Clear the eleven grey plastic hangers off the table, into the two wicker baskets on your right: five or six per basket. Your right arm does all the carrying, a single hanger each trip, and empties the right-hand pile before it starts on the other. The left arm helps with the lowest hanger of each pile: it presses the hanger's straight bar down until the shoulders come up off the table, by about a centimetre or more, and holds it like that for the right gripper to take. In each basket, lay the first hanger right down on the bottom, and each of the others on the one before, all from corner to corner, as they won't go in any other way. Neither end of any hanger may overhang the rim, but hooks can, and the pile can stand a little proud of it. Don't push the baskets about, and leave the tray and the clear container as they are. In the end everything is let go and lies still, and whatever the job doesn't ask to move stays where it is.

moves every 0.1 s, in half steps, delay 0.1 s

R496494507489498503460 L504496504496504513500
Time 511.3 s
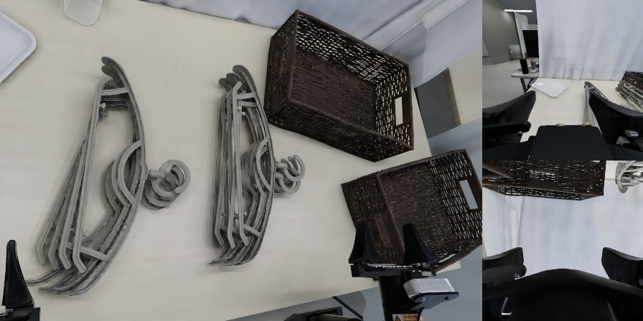C558 R629611272501508600400509501100 L476617257488509599599499512100

R492486515476498508460 L509494508496508526500
R483478528458496514460 L519488515493516547500
R475472540446494518460 L527478521492522563500
R460478556436492520473 L534470525493528574500
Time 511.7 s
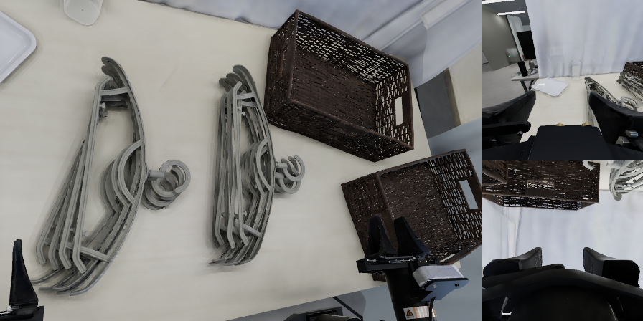C558 R628609274499524597400505498044 L478618258492512599599515507100

R452486565430492521491 L540468528496530577500
R443500572426492519500 L544472529499534579500
R435510576424492518500 L548474530500536578500
R422528575423492514500 L551476530503538578500
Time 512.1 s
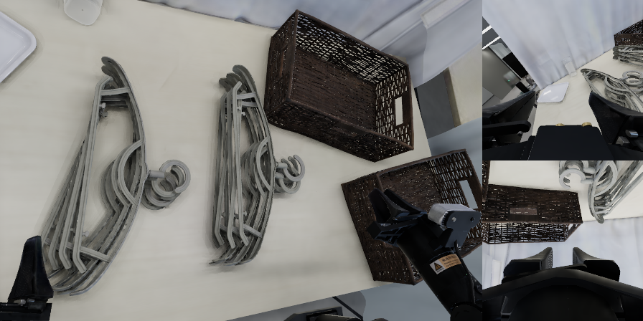C558 R620606286491559580400493493026 L483615262503516599583555489100

R415540574423492511500 L554478530504538576500
R409560569423492508500 L560480529507540576500
R404576565421492507500 L564484528508542575500
R404596550427492504500 L569486525512544573500
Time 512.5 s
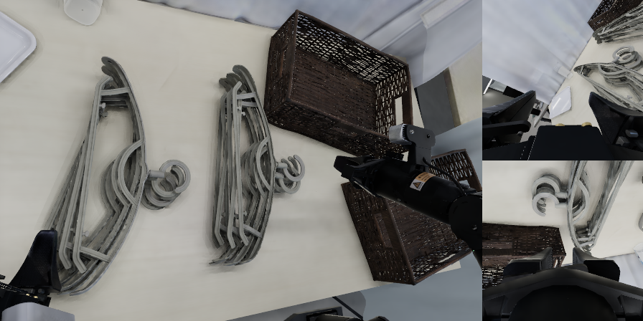C558 R606614299484587546401485494026 L491613266516521596548584474100

R407612540429492501500 L572490522514546572500
R426620525442496496500 L576494520515548570500
R441620514452498494500 L577496519516548569500
R462598503467500495500 L581500514519550566500
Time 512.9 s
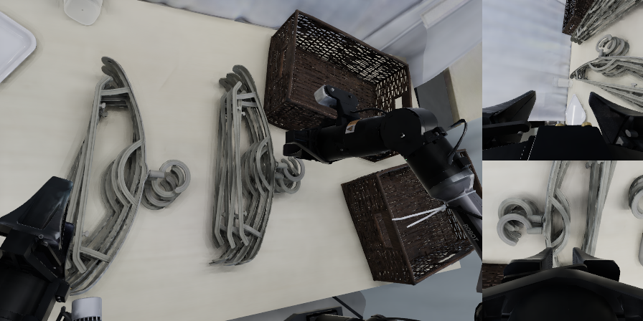C558 R593633306483598510401484496026 L502614270532525591503596472100

R477574498479500497500 L583504510520552564500
R489538498489500498500 L585508507522554563500
R492514500 L585510504525554562500
R493500505 L588514498527556559500
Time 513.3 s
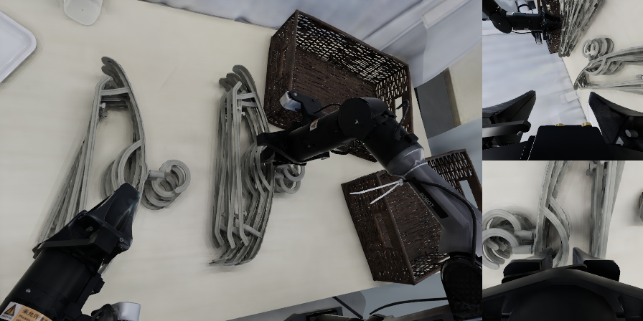C558 R589646306486599497401486497026 L514616271547532582461591486100

R494498503 L589518494527558557500
R496498502 L589522488528558552500
L588522485528560550500
L588526480531562549500
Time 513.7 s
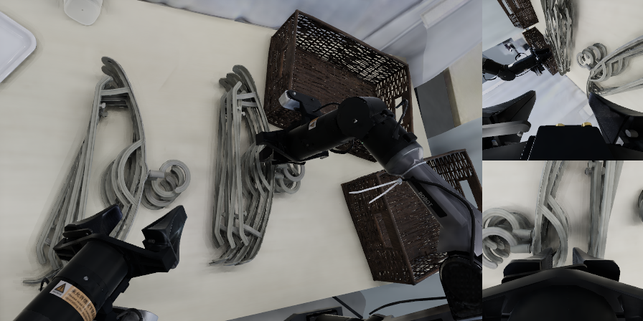C558 R589645306486599497401486497026 L528620270560539570434573515100

L588530474532564548500
L582534469531562544500
L576532466529560540500
L561526471524550530500
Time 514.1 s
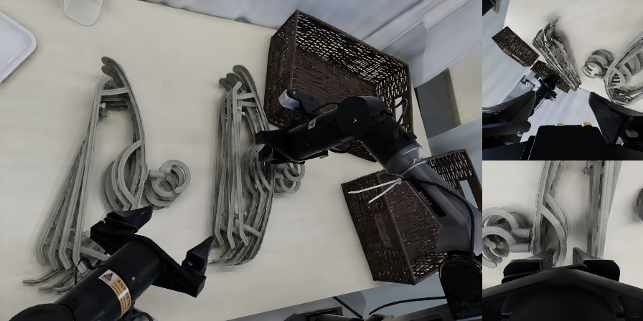C558 R589645306486599497401486497026 L541627266569548554428549549100

L548522476520540523500
L530510487512524511500
L519502493506512505500
L511498497503506500500
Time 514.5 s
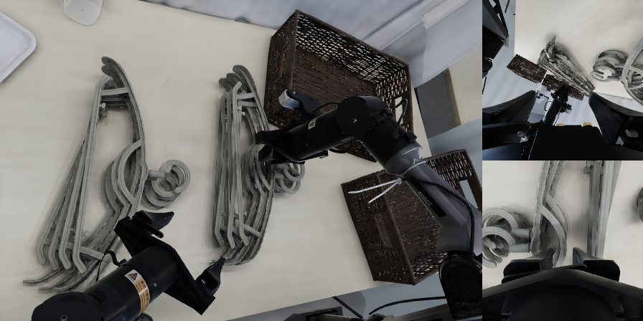C558 R588645306486599497401486497026 L547630262573553544434535567100

L508498500
L507498501
L507500501
L504498501
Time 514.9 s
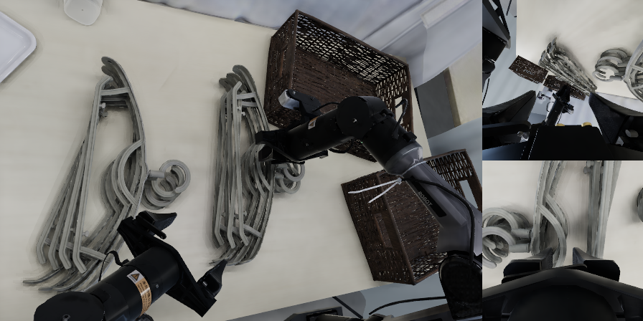C558 R588645306486599497401486497026 L548630262573552543436534568100

L504498501
L503496500
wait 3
R499514501503500500500
R497528503506500503500
R497536503506498503500
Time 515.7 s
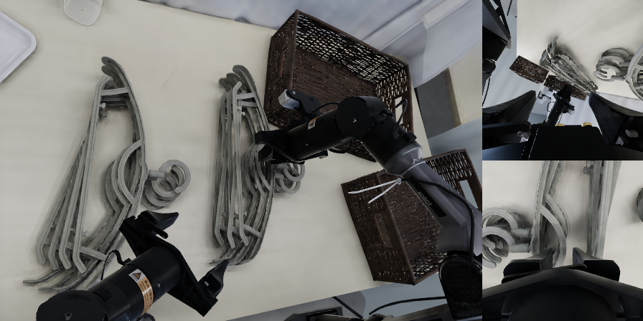C558 R588646306486599498401486497026 L548630262574552543436534569100

R496538502506498503500
R496530502
R497524500
R500516500
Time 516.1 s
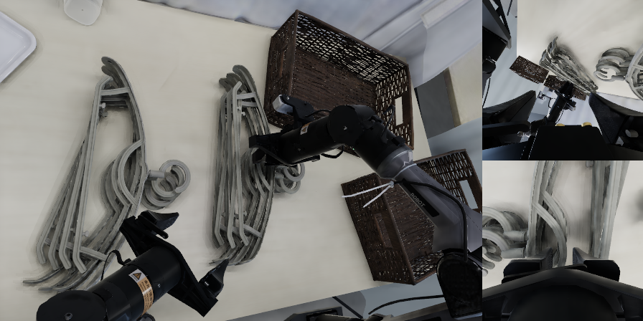C558 R588651307485599500401485498026 L548630262574552543436534569100

R500510500
R501508499
R501506499
R501504499
R500506497
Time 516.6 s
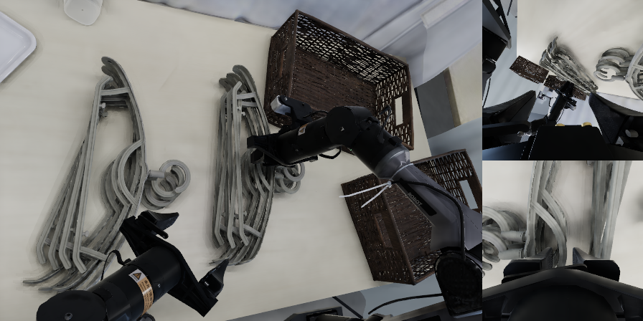C558 R587652307484599501401484497026 L548630262574552543436534569100

R500504497500498500474
R501502499500498500474
R501502499500500500488
R501502499500500500490
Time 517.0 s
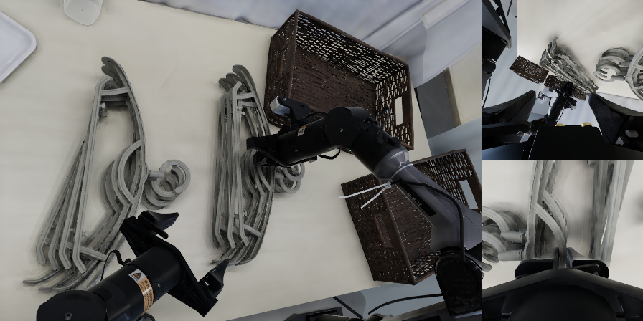C558 R587652307484599501401484497011 L548630262574552543436534569100

R501502499500500500490
R501500499500500500490
R501502499
hold
R500488500
R501476499
R501460499
R500444500
R500420503
R500404506504500501490
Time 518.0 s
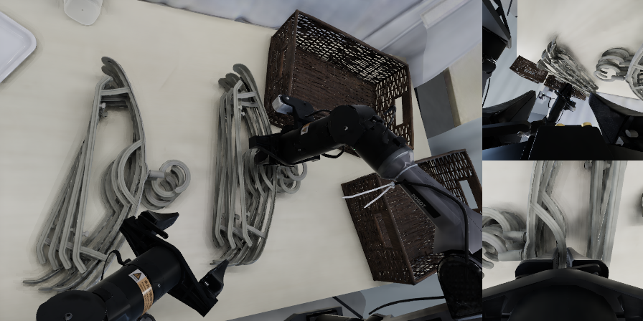C558 R587649306484599500401484496011 L548630262574552543436534569100

R502424504
R503452503
R503476503
R504482504
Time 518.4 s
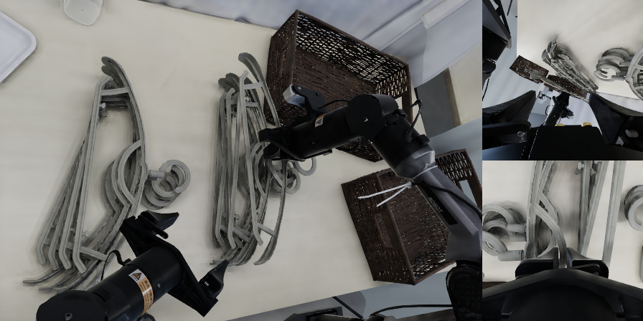C558 R586640306483599500402483494011 L548630262574552543436534569100

R503482506
R503486506
R503490503
R501494501
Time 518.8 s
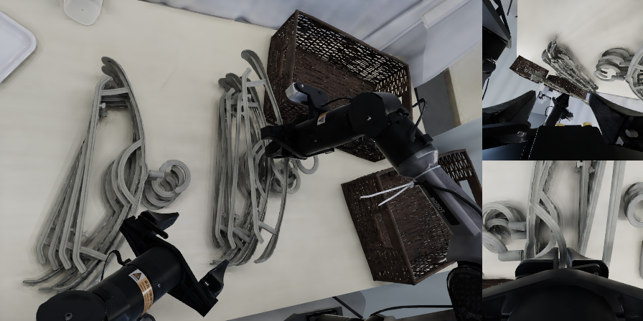C558 R587638307483599501402483495011 L548630262574552543436534569100

hold
hold
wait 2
R510486522510496498490
R521474543517492496490
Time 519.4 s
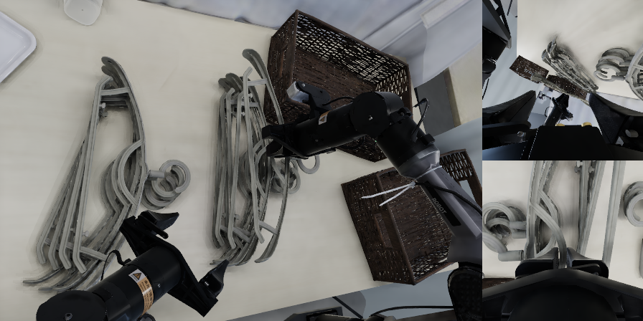C558 R587638307483599502401483495011 L548630262574552543436534569100

R544454574529484489490
R563442594536478484490
R582436609541474475490
R594438614542472471490
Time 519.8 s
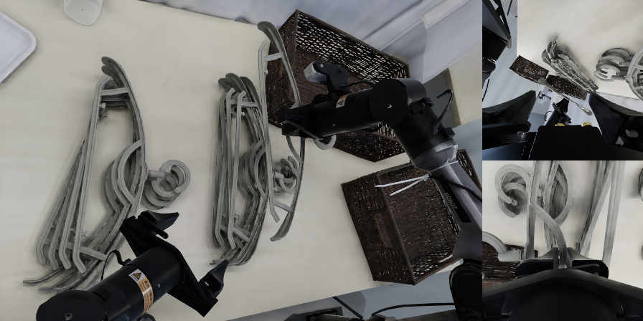C558 R593629319488598517402490485011 L548630262574552543436534569100

R602444616541472467490
R605446616539472463490
R611448616539472457490
R616448613539472454490
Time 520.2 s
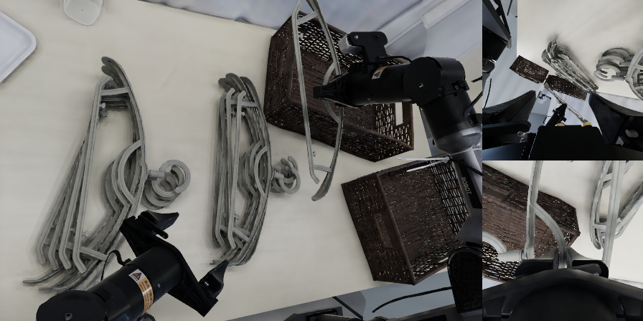C558 R609618337500593538405512471011 L548630262574552543436534569100

R623448605534474450490
R628448599530474446490
R638460586521476441490
R646470577514478437490
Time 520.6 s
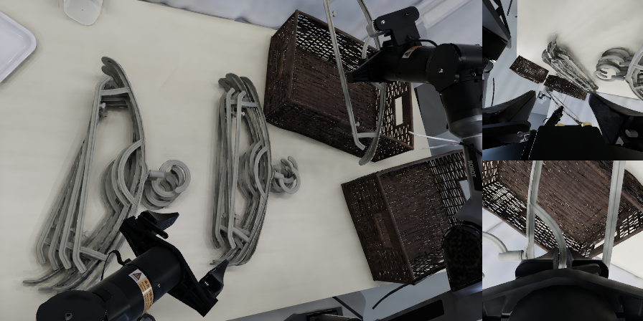C558 R629609354517582555417542463011 L548630262574552543436534569100

R636500574510480444490
R620522576508482456490
R588534566507484471490
R562534556506486481490
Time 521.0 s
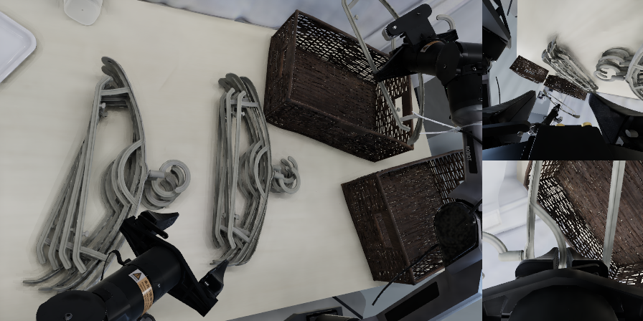C558 R651609365533572561436564458011 L548630262574552543436534569100

R533520538504490490490
R514506523505494494490
R504500514504496498490
R501498511
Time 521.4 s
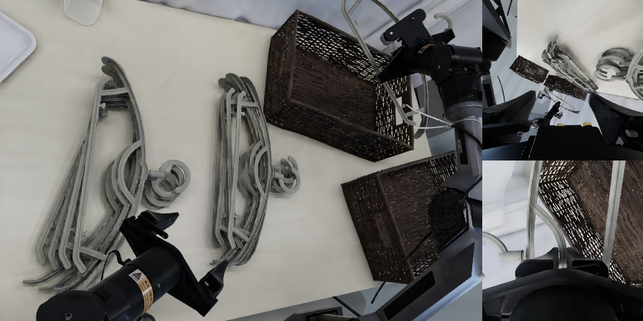C558 R657613369534570563442568456011 L548630262574552543436534569100

R500500508
R500500508
R500502508
R500504506
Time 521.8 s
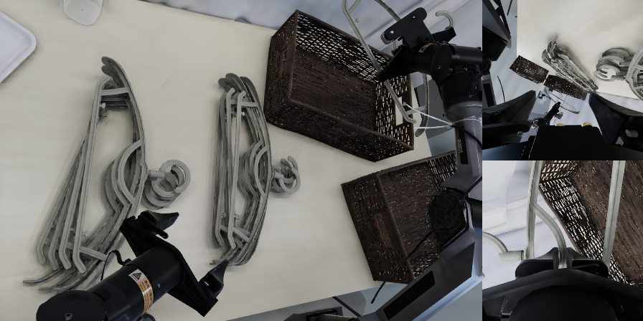C558 R657612370534569564443569456011 L548630262574552543436534569100

hold
hold
hold
hold
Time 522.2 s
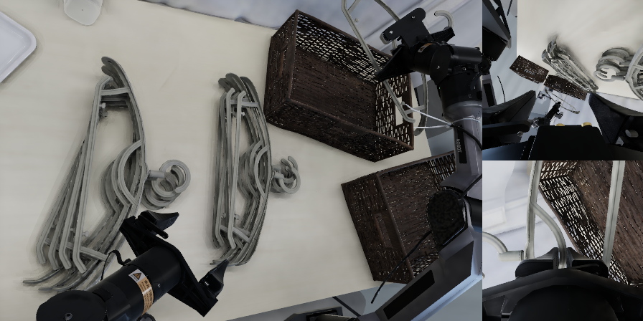C558 R657613371534569564442569456011 L548630262574552543436534569100

R501512499501502499490
R501522499504504498490
R507544495
R512552492
R514556494501500499490
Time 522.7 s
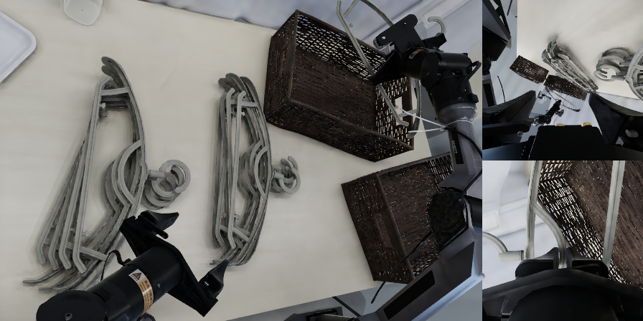C558 R657619371534569564442569457011 L548630262574552543436534569100

R517558493
R512560495500500500490
R507566498
R503572500496500502490
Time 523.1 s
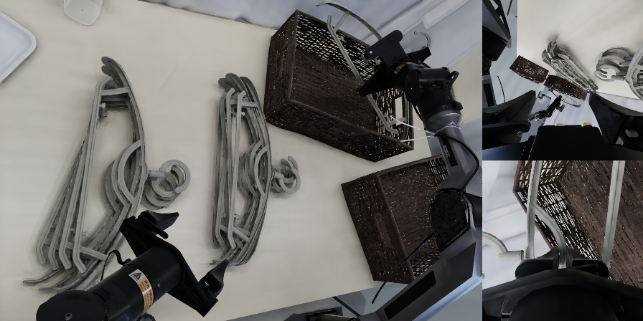C558 R659629370534568565442569457011 L548630262574552543436534569100

R503578500
R500580500494500503490
R499580501494500503490
R494578503489500498490
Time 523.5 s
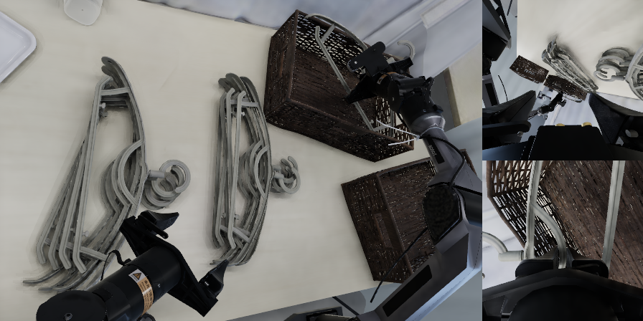C558 R659641370532570563441567455011 L548630262574552543436534569100

R490578505485500492490
R489572503478500486490
R490566499474500482490
R493550493474500484490
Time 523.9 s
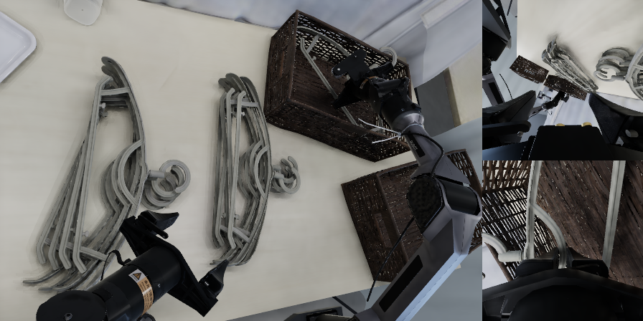C558 R658652372535573558445566450011 L548630262574552543436534569100

R495532490478500488490
R498518490484502494490
R499510489490502496490
R498504490494500497516
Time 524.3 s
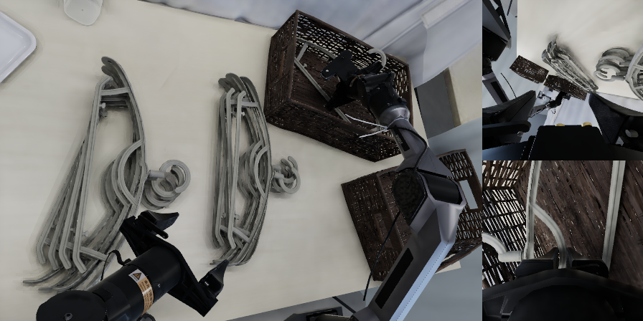C558 R658657372539576552448564444011 L548630262574552543436534569100

R497504492494500497516
R497504492494500497511
R497504492
R498502496
